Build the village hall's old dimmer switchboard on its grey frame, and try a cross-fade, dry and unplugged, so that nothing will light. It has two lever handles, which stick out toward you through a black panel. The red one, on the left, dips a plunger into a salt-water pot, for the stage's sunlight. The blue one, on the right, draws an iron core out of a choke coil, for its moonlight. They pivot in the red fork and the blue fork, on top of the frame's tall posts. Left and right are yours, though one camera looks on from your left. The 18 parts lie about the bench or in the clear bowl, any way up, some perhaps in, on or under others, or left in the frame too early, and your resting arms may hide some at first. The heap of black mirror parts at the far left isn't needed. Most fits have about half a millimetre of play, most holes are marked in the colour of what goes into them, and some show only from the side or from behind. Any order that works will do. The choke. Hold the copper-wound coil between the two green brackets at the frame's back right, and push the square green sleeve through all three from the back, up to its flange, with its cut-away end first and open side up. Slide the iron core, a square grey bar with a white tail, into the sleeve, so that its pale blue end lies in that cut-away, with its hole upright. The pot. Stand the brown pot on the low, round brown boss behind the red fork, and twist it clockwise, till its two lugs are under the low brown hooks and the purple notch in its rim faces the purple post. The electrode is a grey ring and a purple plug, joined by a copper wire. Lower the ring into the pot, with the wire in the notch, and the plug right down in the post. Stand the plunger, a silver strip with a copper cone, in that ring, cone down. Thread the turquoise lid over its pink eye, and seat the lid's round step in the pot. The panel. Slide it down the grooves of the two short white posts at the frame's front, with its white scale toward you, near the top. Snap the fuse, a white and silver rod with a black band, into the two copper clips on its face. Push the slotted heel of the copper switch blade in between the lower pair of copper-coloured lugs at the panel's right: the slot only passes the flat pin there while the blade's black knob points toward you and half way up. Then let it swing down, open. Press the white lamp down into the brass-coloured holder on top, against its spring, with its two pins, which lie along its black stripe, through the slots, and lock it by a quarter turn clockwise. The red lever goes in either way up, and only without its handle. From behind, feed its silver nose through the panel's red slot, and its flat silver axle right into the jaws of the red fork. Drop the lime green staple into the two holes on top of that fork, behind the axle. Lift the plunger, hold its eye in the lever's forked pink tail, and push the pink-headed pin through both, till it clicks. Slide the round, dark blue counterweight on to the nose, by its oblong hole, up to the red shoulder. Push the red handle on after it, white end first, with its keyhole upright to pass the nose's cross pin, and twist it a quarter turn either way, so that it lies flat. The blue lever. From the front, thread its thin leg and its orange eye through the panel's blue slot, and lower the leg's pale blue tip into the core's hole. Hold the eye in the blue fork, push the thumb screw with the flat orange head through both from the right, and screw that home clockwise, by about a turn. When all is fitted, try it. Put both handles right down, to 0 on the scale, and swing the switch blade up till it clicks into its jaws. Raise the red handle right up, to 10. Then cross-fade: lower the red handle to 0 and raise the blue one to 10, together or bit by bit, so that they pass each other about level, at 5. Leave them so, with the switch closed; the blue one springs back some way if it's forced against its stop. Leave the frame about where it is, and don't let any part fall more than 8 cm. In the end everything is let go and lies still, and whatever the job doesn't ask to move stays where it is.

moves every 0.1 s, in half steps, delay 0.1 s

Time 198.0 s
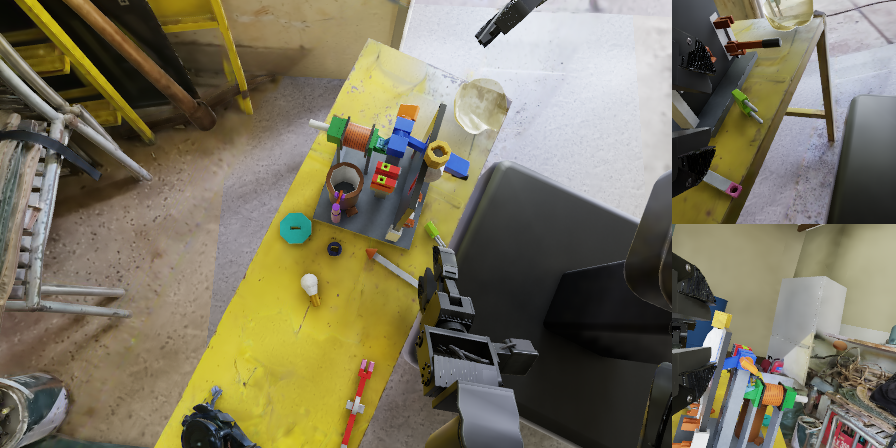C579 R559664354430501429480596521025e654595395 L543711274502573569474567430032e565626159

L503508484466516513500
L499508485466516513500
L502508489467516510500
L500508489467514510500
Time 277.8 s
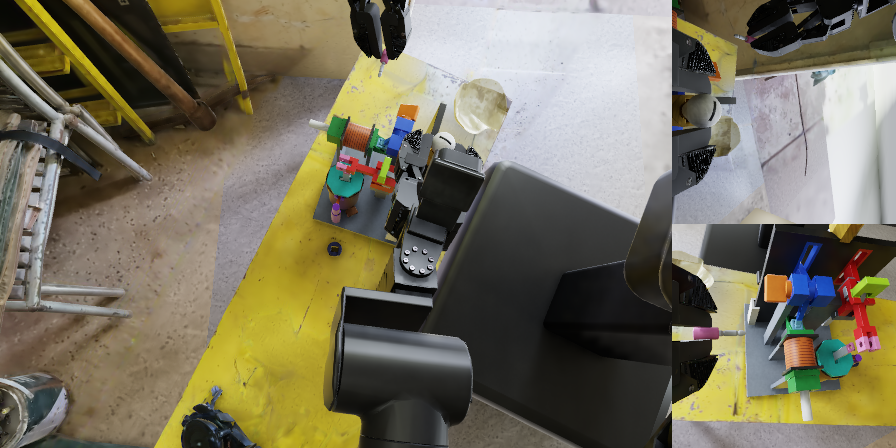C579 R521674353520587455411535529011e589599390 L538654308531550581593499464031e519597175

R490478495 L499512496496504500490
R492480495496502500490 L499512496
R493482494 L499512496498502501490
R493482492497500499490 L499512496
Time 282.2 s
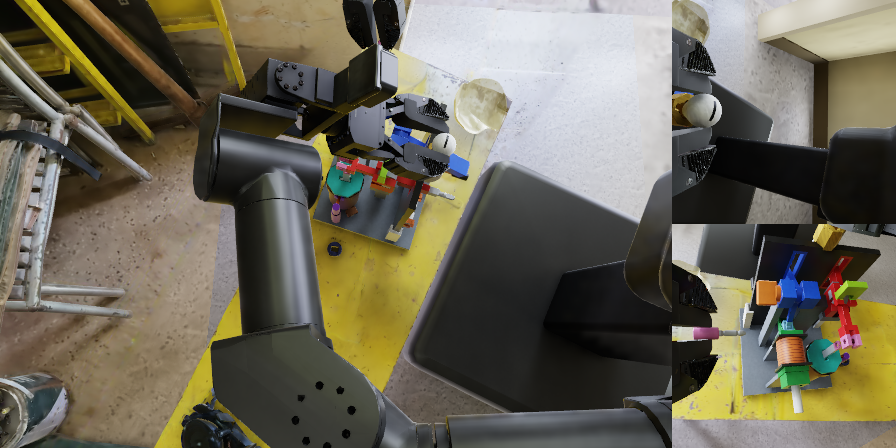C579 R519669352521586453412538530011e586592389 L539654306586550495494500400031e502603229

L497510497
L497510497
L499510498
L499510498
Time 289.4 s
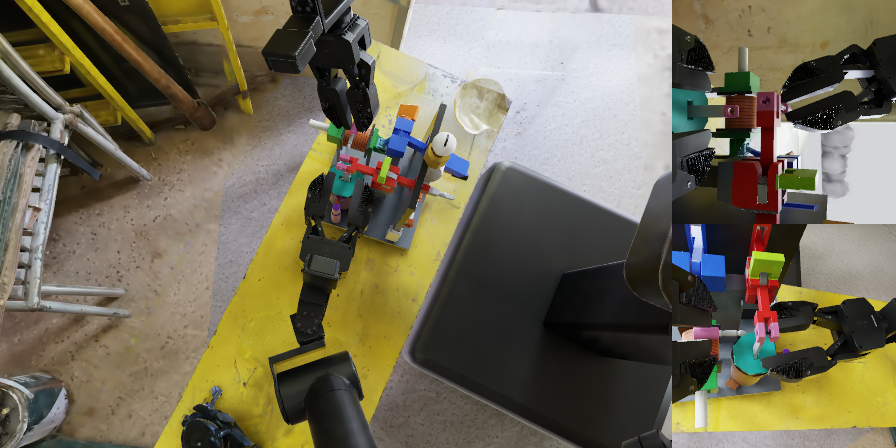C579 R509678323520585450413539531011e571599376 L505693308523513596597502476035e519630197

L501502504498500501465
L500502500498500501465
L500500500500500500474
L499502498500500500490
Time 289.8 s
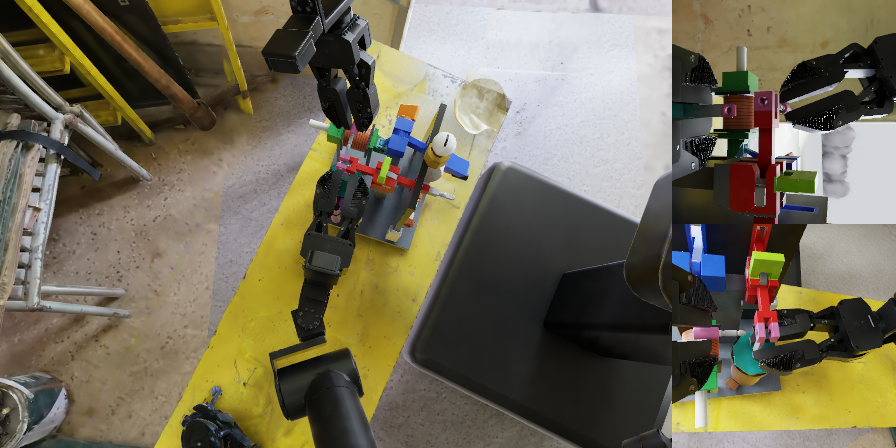C579 R509678323520585450413539531011e571599376 L506693310523513596597502476012e519630198

L499502498499500498489
L499502498499500498489
hold
hold
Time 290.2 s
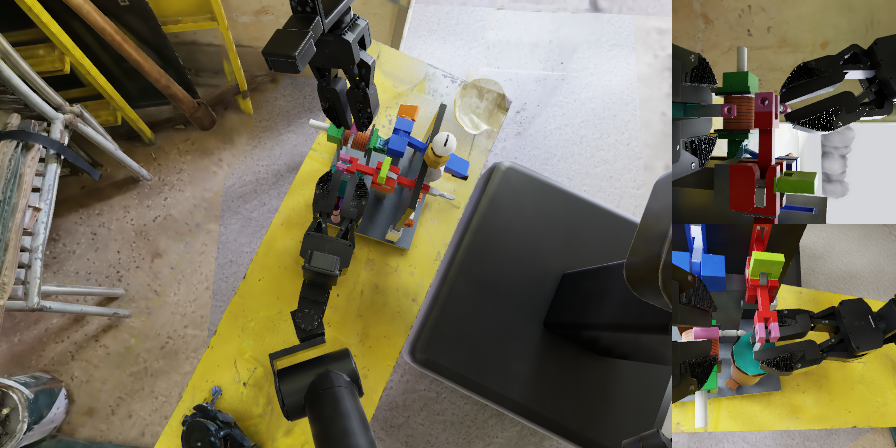C579 R509678323520585450413539531011e571599376 L505693309523513596597502476012e519630198

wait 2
L500490500
L498480501499504498490
L497474503498510494490
L492474507496514491490
L492476507498508494490
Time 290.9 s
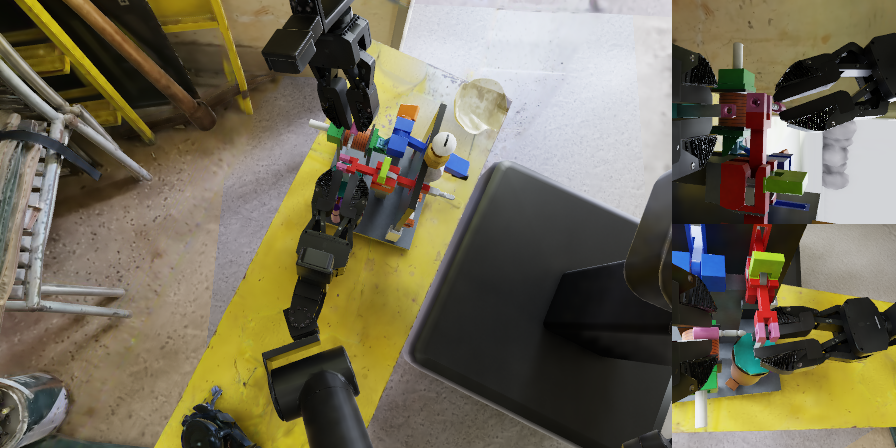C579 R509678323520585450413539531011e571599376 L506691309530514594595496470012e517627197

L494480507
L499482503
L498484501
L498482501
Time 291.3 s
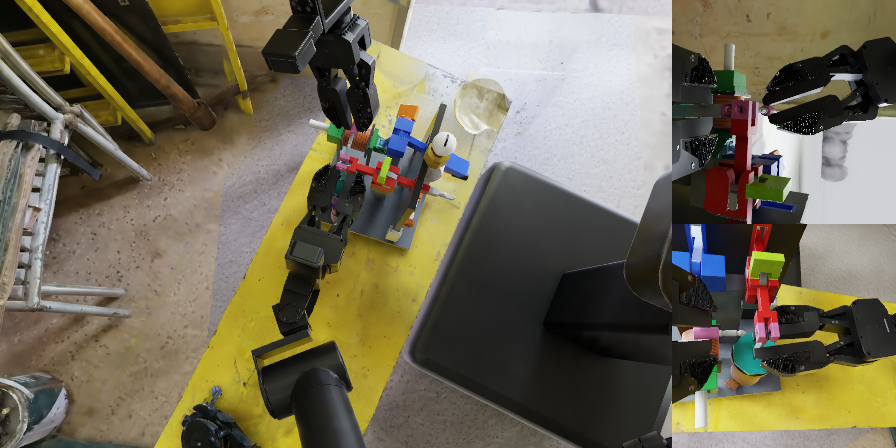C579 R509678323520585450413539531011e571599376 L505688310531514594595496470012e516625197

L499482503
L499484503
L499484503
L500488500
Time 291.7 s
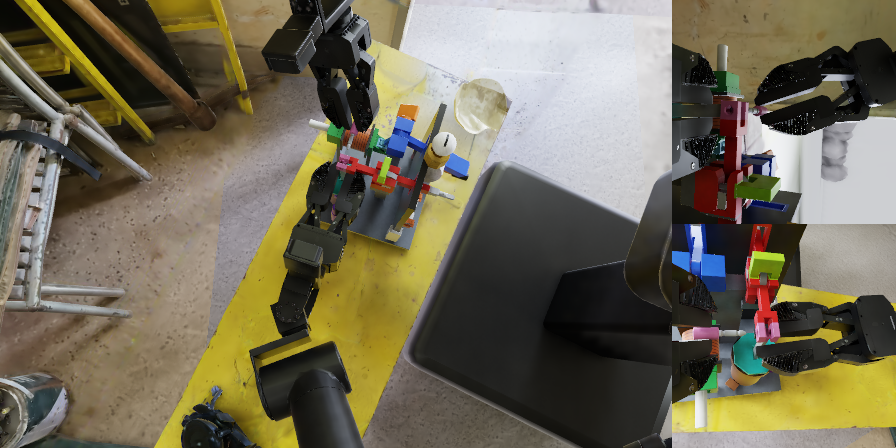C579 R509678323520585450413539531011e571599376 L505686310531514594595496470012e516624196

L500492500
L500496500
L501496502
L501496502
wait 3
R500502500502498499490 L500498500
R500502500506496498490 L497498499
R496500495
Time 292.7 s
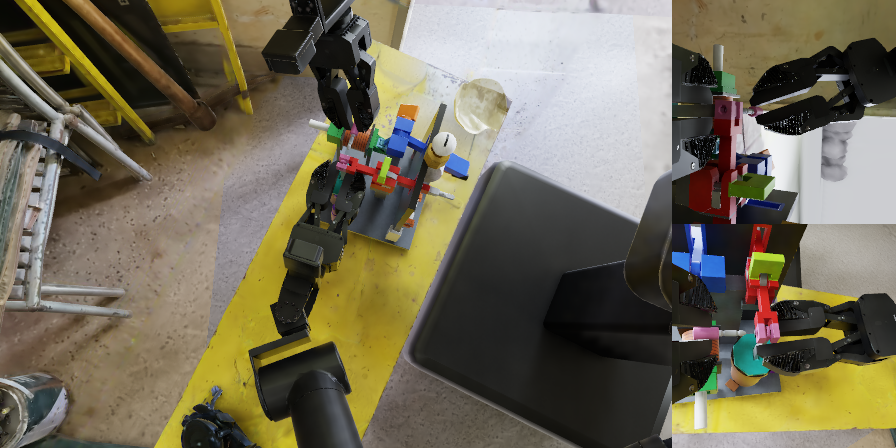C579 R509678322521585451413539530011e571599376 L505685310531514594595496469012e516623195

R493498492
R493500492
R492500490
R493500488
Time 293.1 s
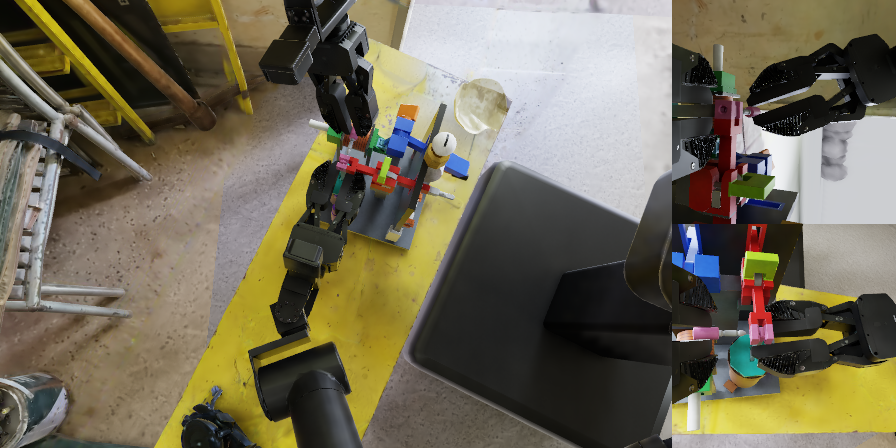C579 R509678321522585453413539530011e569598374 L505685310531514594595496469012e516623195

R493500488
R495500487
R495500487
R494500485
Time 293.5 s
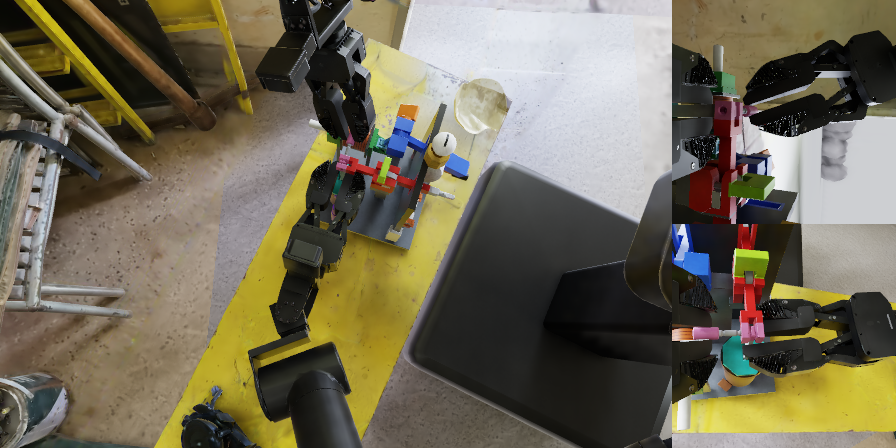C579 R508678318521586453413538530011e568598372 L505684310531514594595496469012e516623195

R494500483
R496498482
R497498486
R498498488
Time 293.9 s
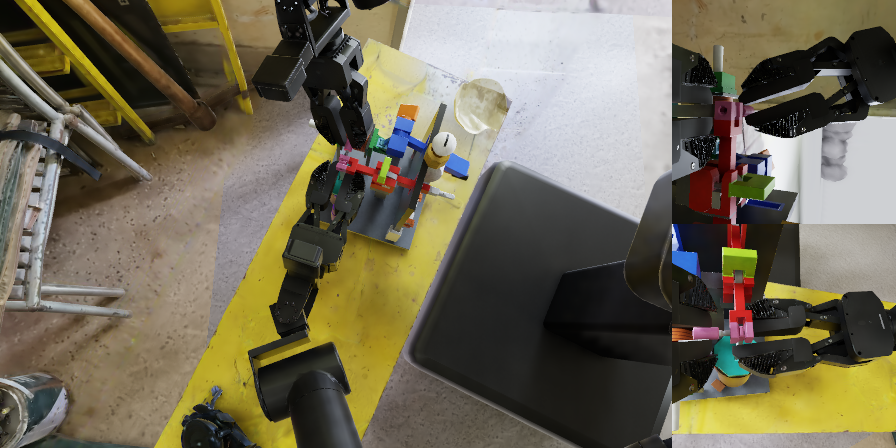C579 R507678316521586453413538530011e566599370 L504684310531514594595496469012e516623195

R497500486
R497500486
R497498486
R498498490
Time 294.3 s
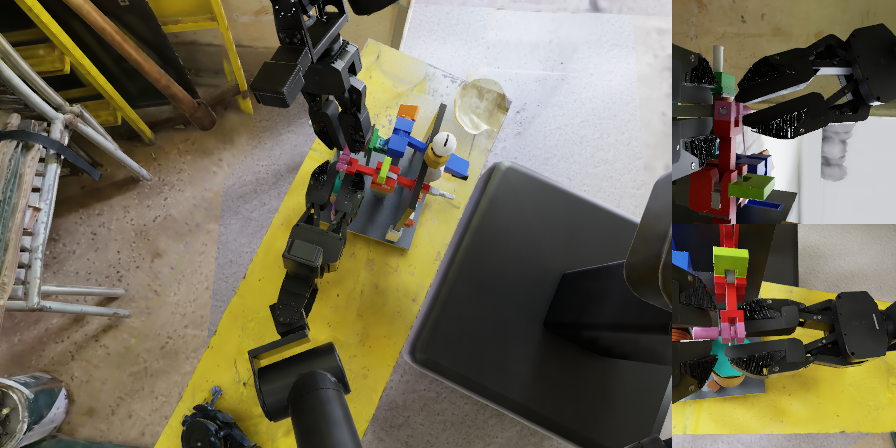C579 R506678314521586453413538530011e566599369 L504684310531514594595496469012e516623195

R499498492
R500498494
R500498494
R500498494
R500498494
R500498496
R500498496
R500498496
R500498496
R500498496
R500498496
R500498496
R500498496
R499500498498498501490
R498500501497496503490
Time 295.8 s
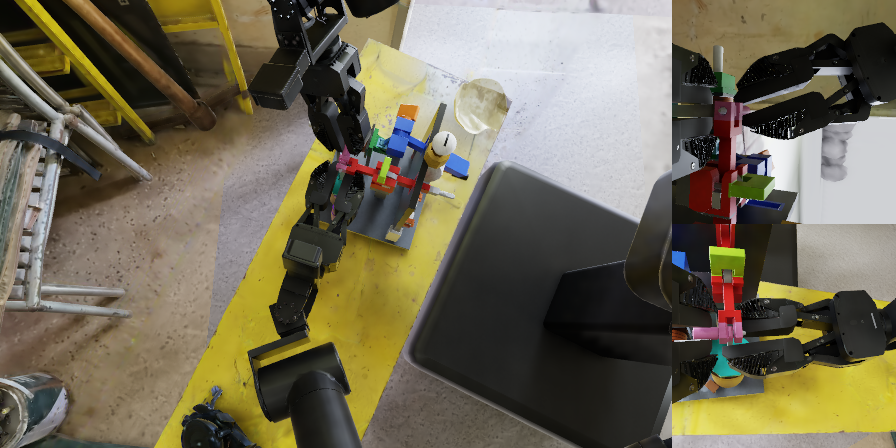C579 R506678313521586453413539531011e565599369 L504684310531514594595496469012e516623195

R500500500499496503514
R500500500500498500512
R500498500500500500509
R498500507
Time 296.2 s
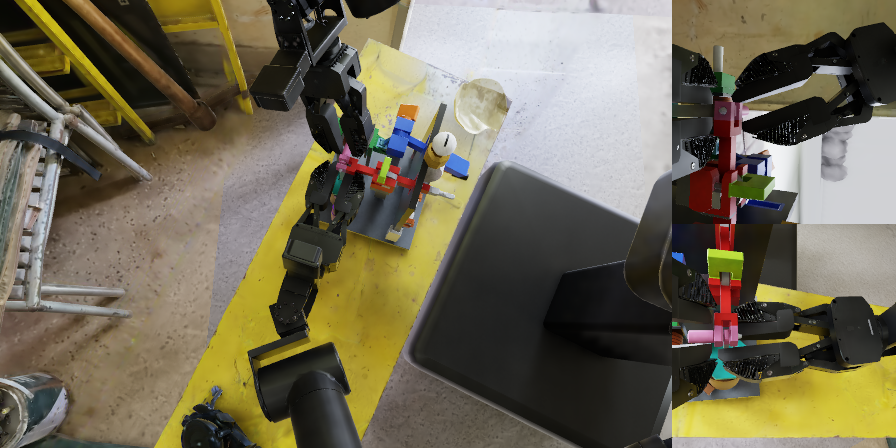C579 R506678312522585452412539528020e566599369 L504684310531514594595496469012e516623195

R499502509
R500502506
R500502504
R494478517 L502510499501502502490
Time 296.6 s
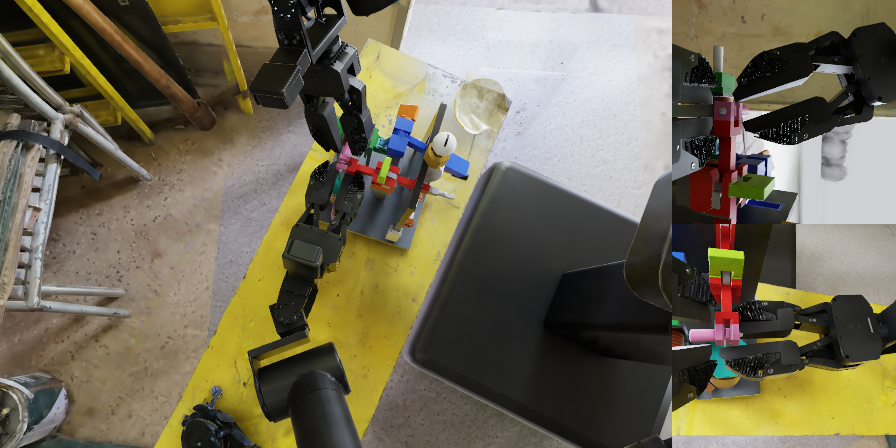C579 R506678313521585452412538529021e566598370 L504684310531514594595496469012e516624196

R488454532 L503520501
R502450546498508511500 L506528498501502504490
R526462552492516520500 L507528497
R557482543489520521500 L507526497502500506490
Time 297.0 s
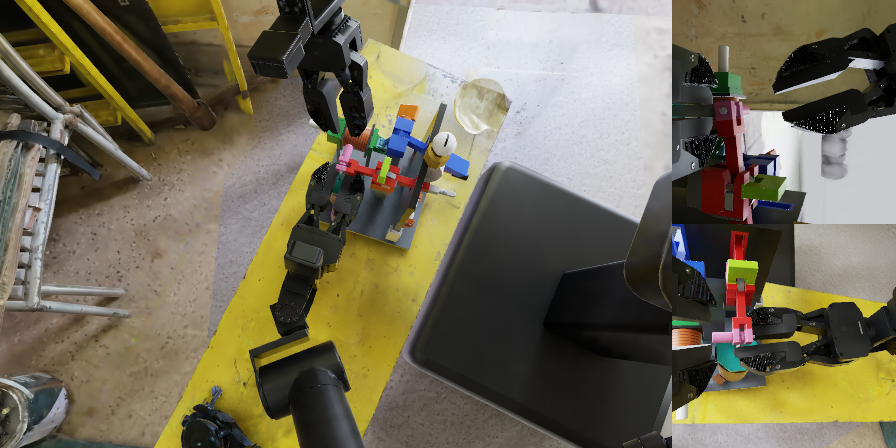C579 R507670322513585449412533534021e574596377 L505688310531514594595499469012e516626198

R566496527487518522500 L507524497501500508490
R550502509490510514500 L507518497
R547502512490512514500 L506510498500502500514
R556500518488516519500 L504504499500502500512
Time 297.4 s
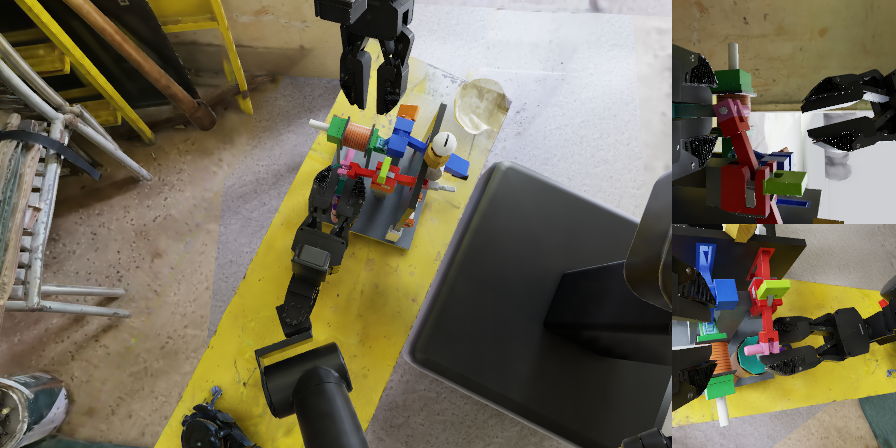C579 R516670327497583444412525541021e591599391 L505691310531514594595502469012e517628199

R547504523492514514500e595526533 L502502499500500500510
R547502512490512514500e598522523
R552502519489516521500
R547506523492514514500
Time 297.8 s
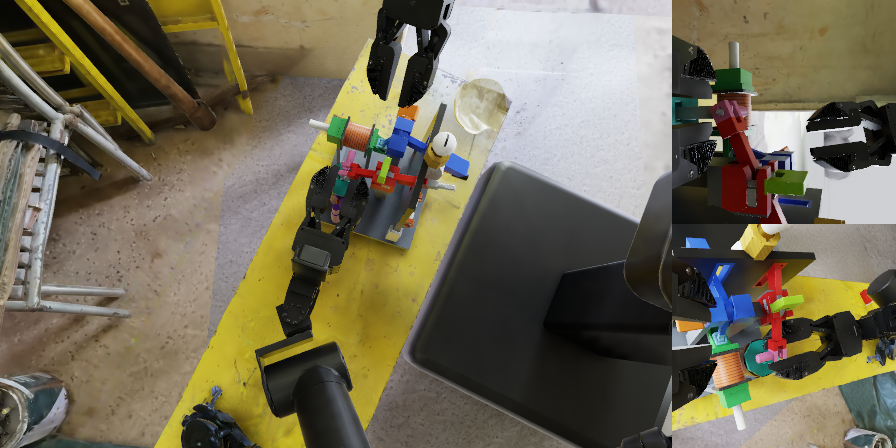C579 R525670332480578440415517550021e611603397 L505691310531514594595502469022e517629199

R549506512490512514500 L495498476
R556504518489518521500 L487494454
R553512521492516512500 L483496459
R554514508492512512500 L485502459498498501528
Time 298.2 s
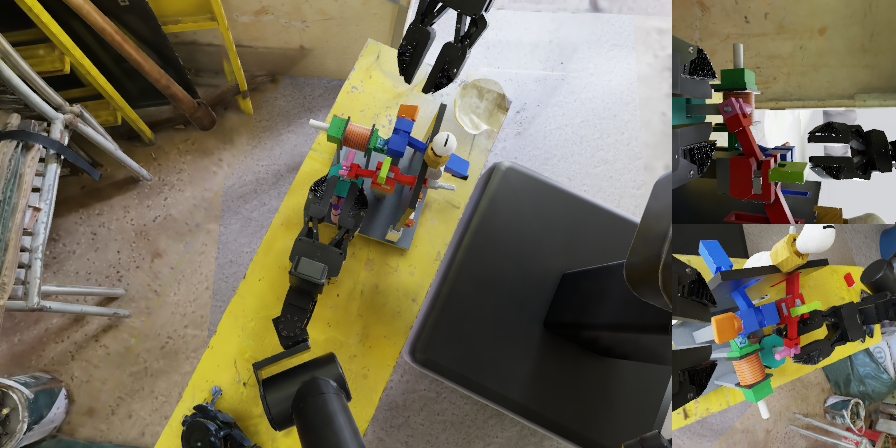C579 R534671337464571439420509559021e634599399 L504691305531514594595502468022e518627196

R558514512490516519500 L485506448496498501528
R558522517492514512500 L482510451496496500523
R558526506492512512500 L488528457490494502510
R560528505491514516500 L495548457484492502500
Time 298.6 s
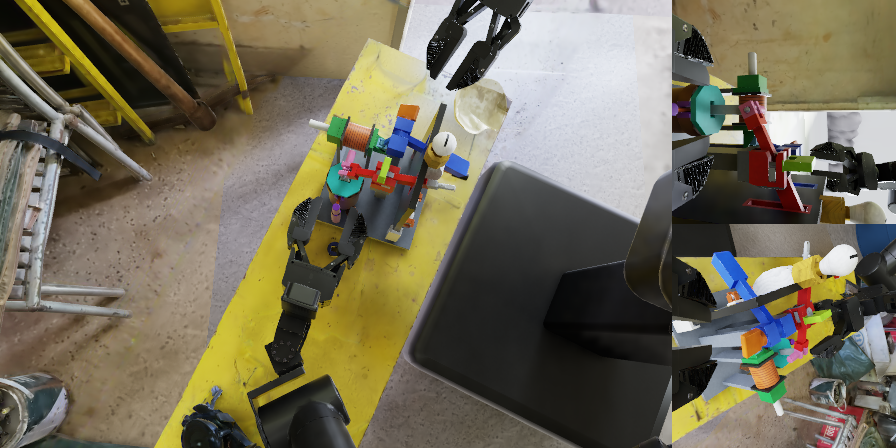C579 R544673340450562439425504566021e650593397 L501692296529517594595502470048e519626192

R569536508490514512500 L496554455482492503500
R558534506491512510500 L497554456482492503500
R550532507495512508500 L498560456480490503500
R544528505494510507500 L499558458479492501500
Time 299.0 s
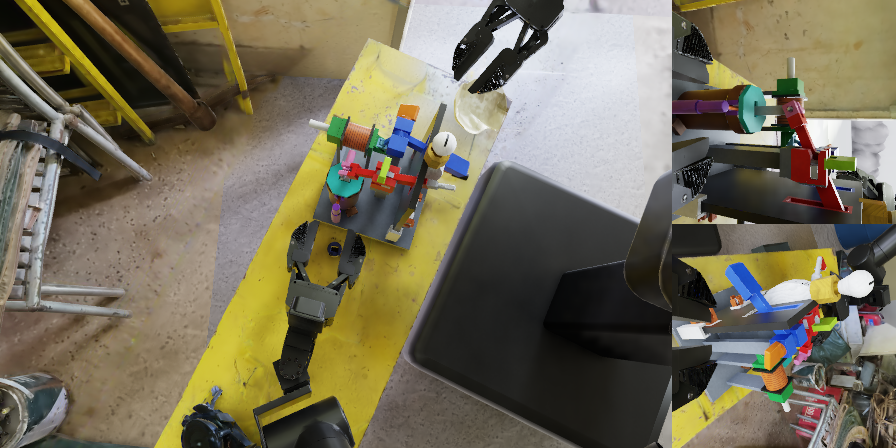C579 R554678341438552441431500572021e657589394 L500702288523528593597501476050e520624188

R529518504497506503500 L500554460481492501500
R512510504 L497548465484492502500
L499544468486494503500
L501536474488496502500
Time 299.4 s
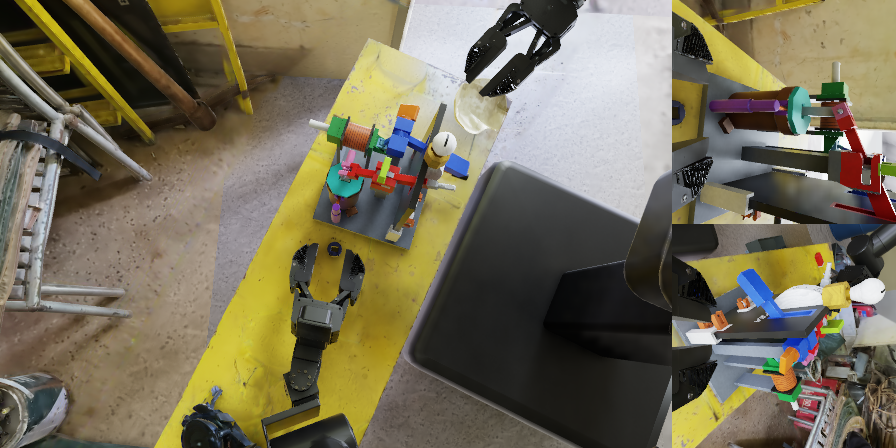C579 R559681342435550443434500575021e658588393 L500713280517541590598500481050e521623185

L499524481492496501500
L498518484492496501500
L500518487494498500500
L500518487494498500500
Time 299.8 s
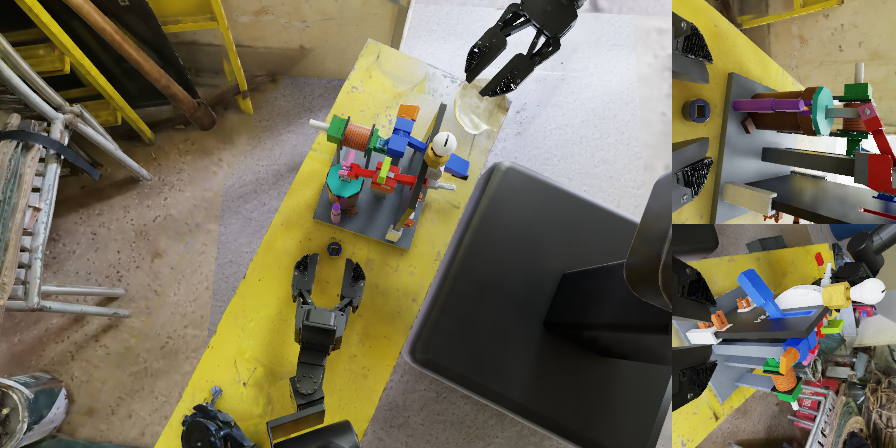C579 R559681342435550443434500575021e658588393 L499717277515545588599500483050e521622184

L498516488
L503512490496498500500
L501512491
L501512491496498501500
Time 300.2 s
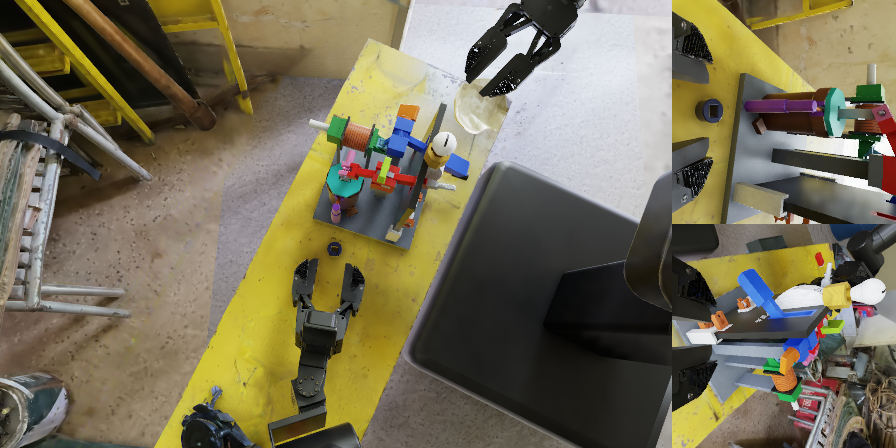C579 R559681342435550443434500575021e658588393 L499719275513548587599500485050e522622184

L499512492
L502510493496500500500
L500508494
L499502496
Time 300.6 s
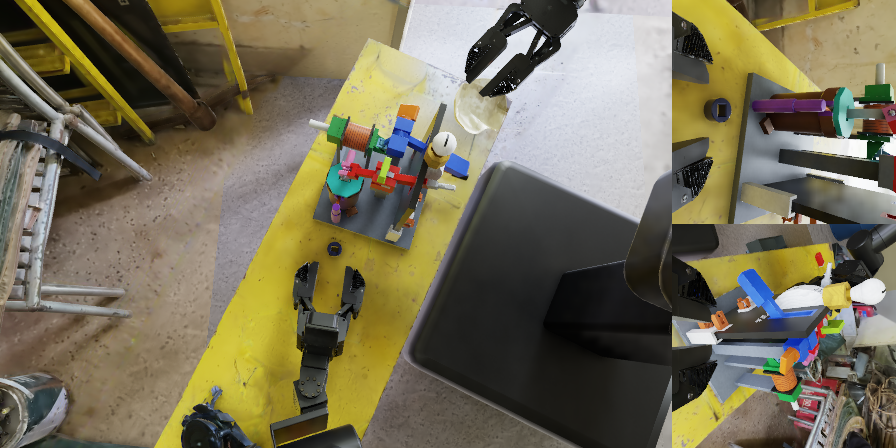C579 R559681342435550443434500575021e658588393 L499721274513549586599500485050e522622184

L499502498
hold
hold
hold
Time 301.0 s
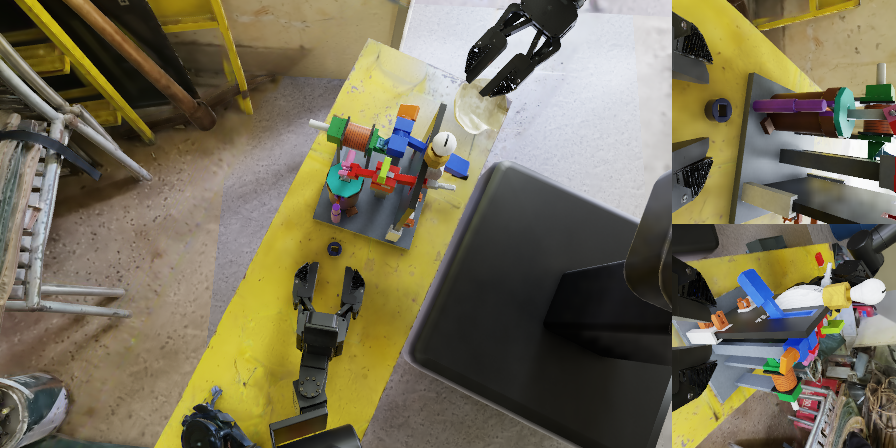C579 R559681342435550443434500575021e658588393 L499721274513550586599500485050e522622184

hold
hold
hold
hold
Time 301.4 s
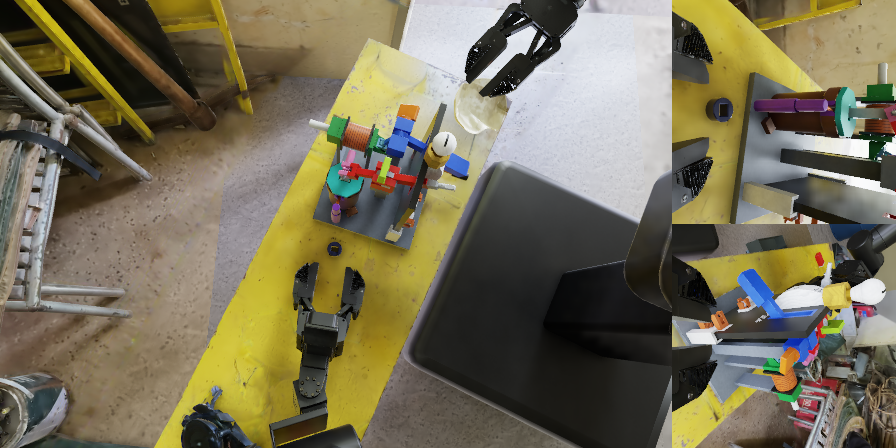C579 R559681342435550443434500575021e658588393 L499721274513550586599500485050e522622184

hold
hold
hold
hold
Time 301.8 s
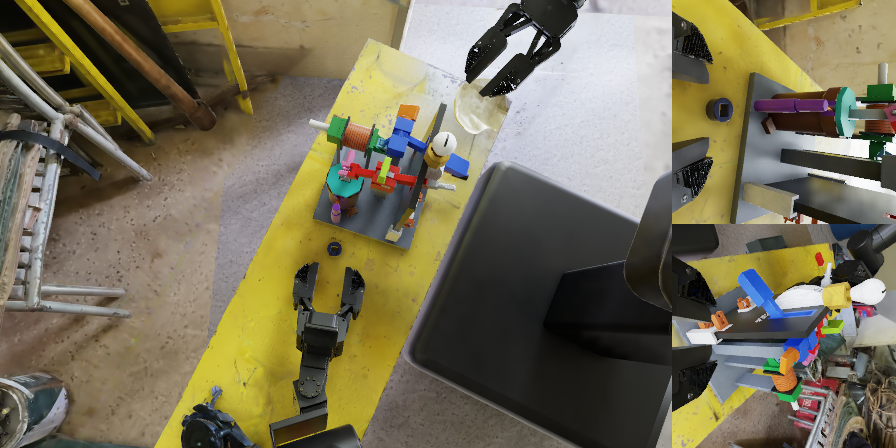C579 R559681342435550443434500575021e658588393 L499721274513550586599500485050e522622184

hold
hold
hold
hold
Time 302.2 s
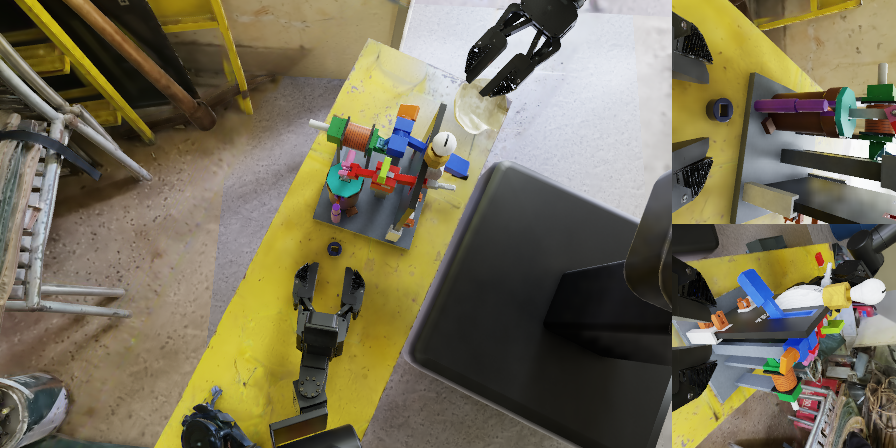C579 R559681342435550443434500575021e658588393 L499721274513550586599500485050e522622184

hold
hold
hold
hold
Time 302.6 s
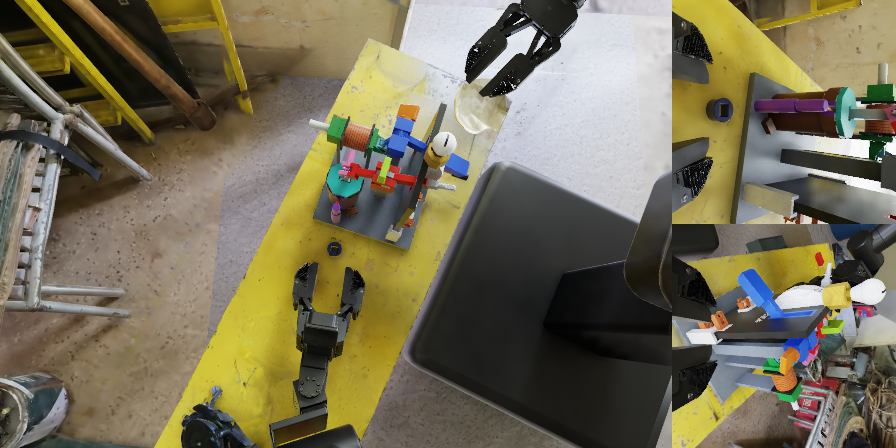C579 R559681342435550443434500575021e658588393 L499721274513550586599500485050e522622184

hold
hold
hold
hold
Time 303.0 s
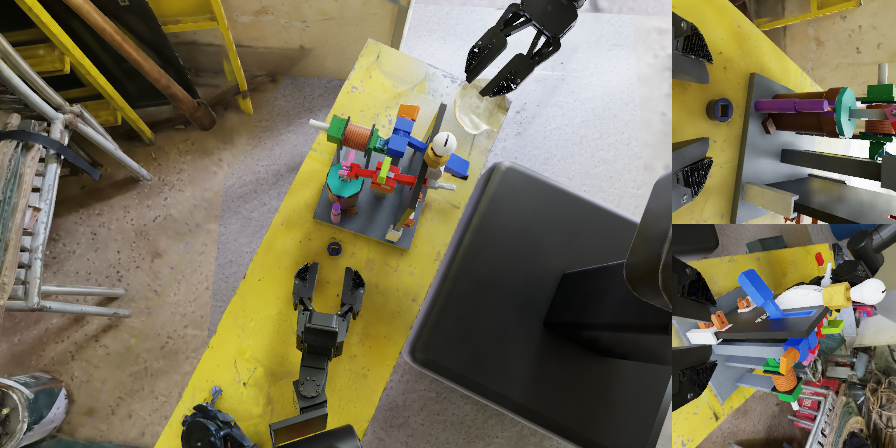C579 R559681342435550443434500575021e658588393 L499721274513550586599500485050e522622184

hold
hold
hold
hold
hold
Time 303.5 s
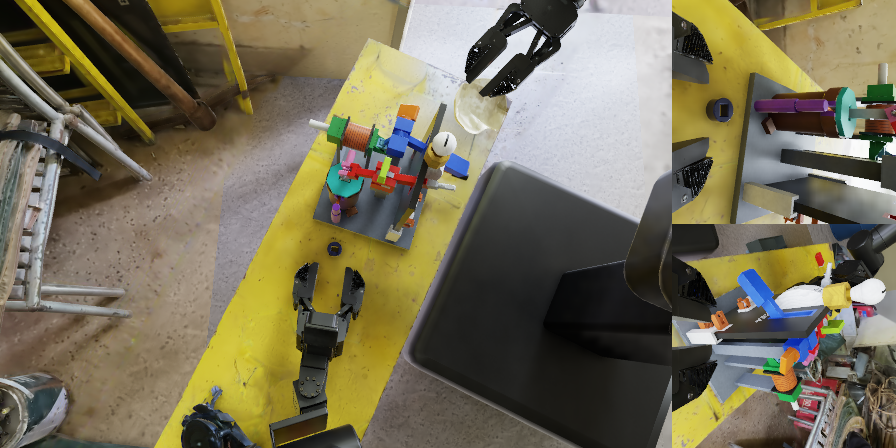C579 R559681342435550443434500575021e658588393 L499721274513550586599500485050e522622184

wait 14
L502508512
L503514525
L506516528
L503512520
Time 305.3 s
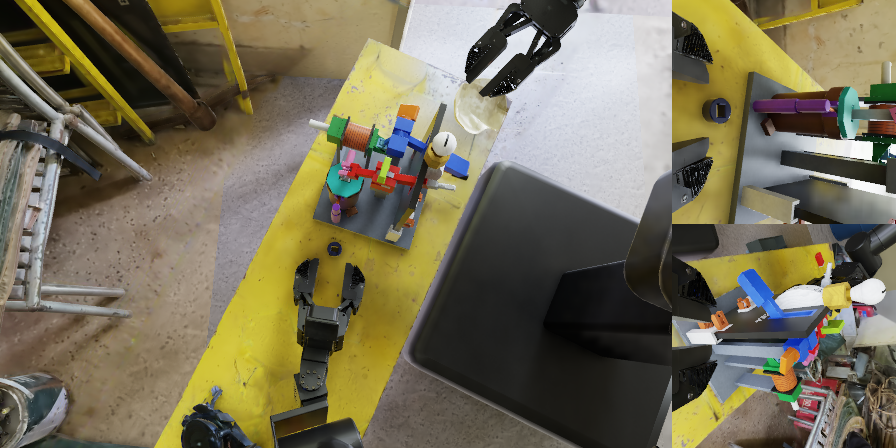C579 R559681342435550443434500575021e658588393 L499723277513550586599500485050e521624186

L501510515
L503508514
L503506514
L502506512
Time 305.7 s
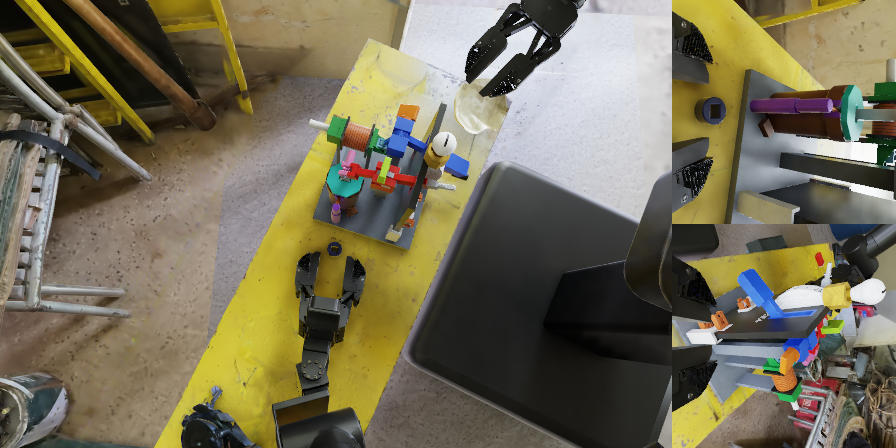C579 R559681342435550443434500575021e658588393 L500725280513550586599500485050e521626188

L502506510
L502504510
L502504510
L501502508
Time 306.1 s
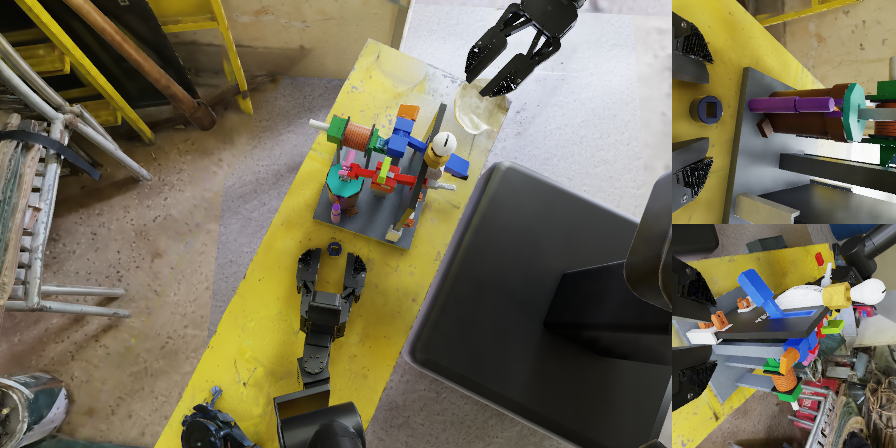C579 R559681342435550443434500575021e658588393 L500726282513550586599500485050e521627190

L500502504500502500460
L500500500500502500460
L501498502500500500460
L501498502500500500474
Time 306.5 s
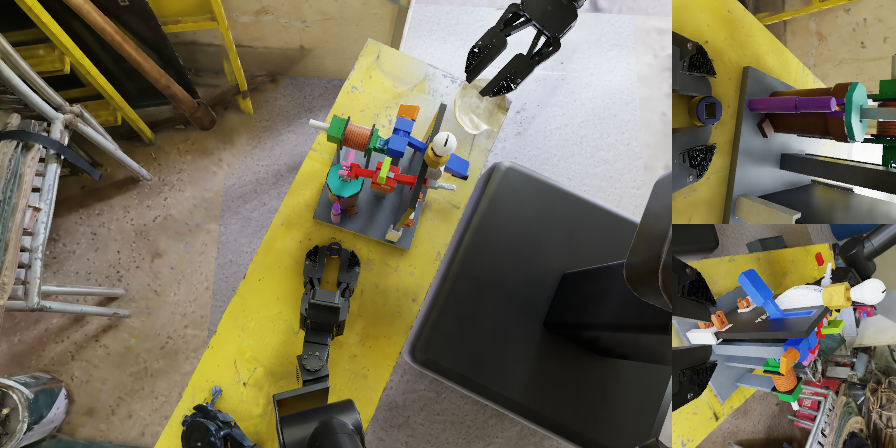C579 R559681342435550443434500575021e658588393 L500727282513550585599500484027e521627191

L500498500500500500474
L499500498500500500474
hold
hold
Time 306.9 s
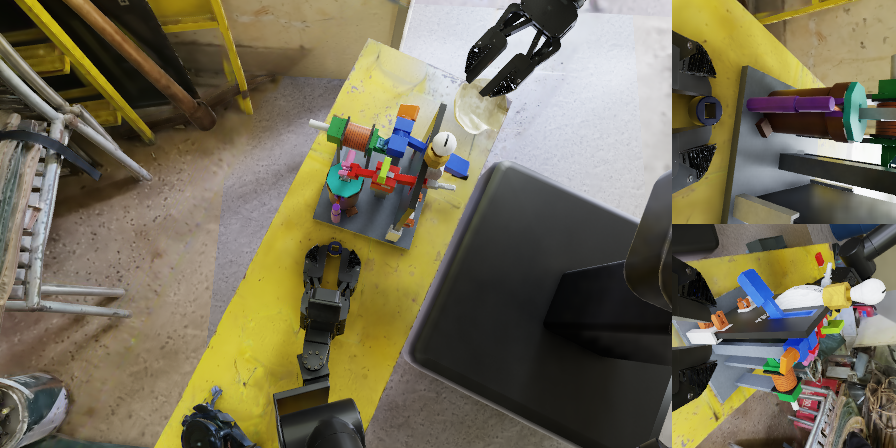C579 R559681342435550443434500575021e658588393 L500727282513550585599500484027e521627190

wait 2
L507470497501500502490
L513440495
L526420497503502514490
L540416498507504525490
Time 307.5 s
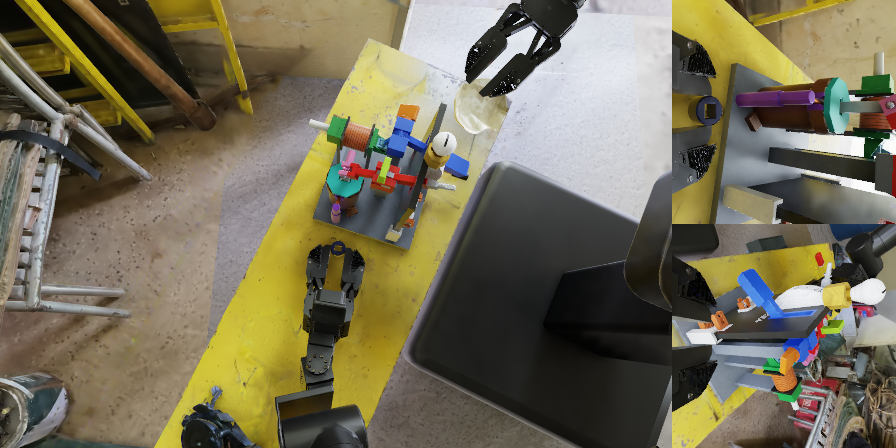C579 R559681342435550443434500575021e658588393 L502719282512550586599503485027e521621185

L556422496509506531490
L556430496508504533490
L559434497508504533490
L558432500509506535490
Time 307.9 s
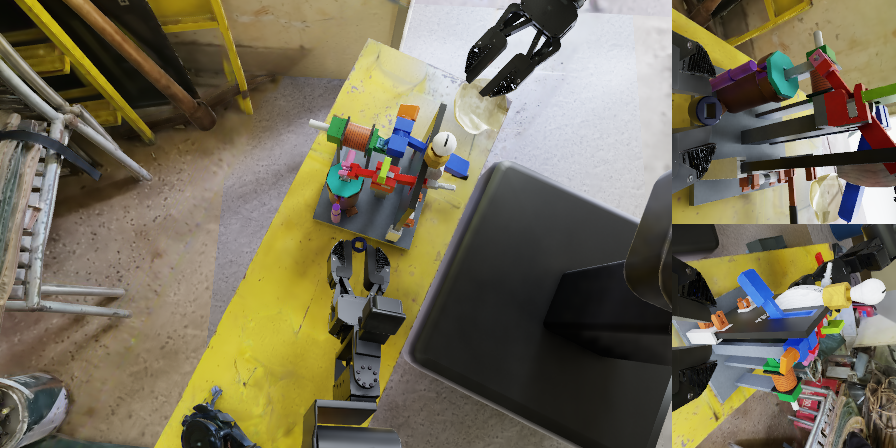C579 R559681342435550443434500575021e658588393 L512704281503547588595526483027e525611173

L557434498509506535490
L557432498509504535490
L557434498508504533490
L559434499508504533490
